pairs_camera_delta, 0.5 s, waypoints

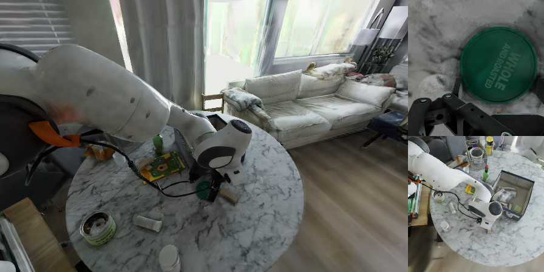R 31 228 681, -23 75 62, 27 -56 78, 88. Camera 583, 2 -81 -59

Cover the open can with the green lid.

position x=-27 y=-5 z=+3 rotation rx=-0.2 ry=+0.7 rz=-0.2 grip=-1
